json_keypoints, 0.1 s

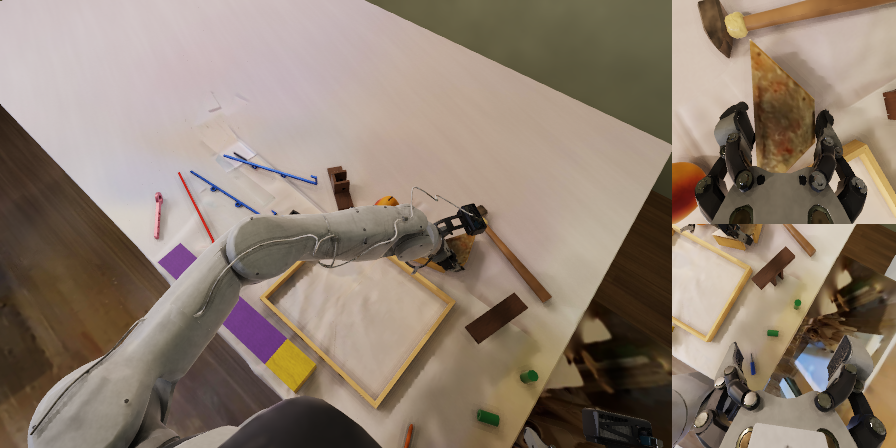R 413 -253 217, 62 35 -70, 50 -87 0, 120. L 672 65 34, 54 -33 -77, -52 -85 0, 83. Camera 177 17 868, 38 33 -86, 66 -75 0
{"right": {"points": [338.9, -294.9, 301.6, 377.9, -191.9, 216.8, 447.9, -313.4, 217.5]}, "left": {"points": [606.6, 105.4, 126.0, 644.9, 21.3, 33.7, 699.0, 109.3, 33.7]}}

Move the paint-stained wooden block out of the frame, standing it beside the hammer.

{"right": {"points": [338.7, -294.8, 301.6, 377.7, -191.8, 216.9, 447.7, -313.2, 217.4]}, "left": {"points": [606.6, 105.0, 121.0, 655.4, 38.2, 28.7, 688.2, 91.6, 28.7]}}
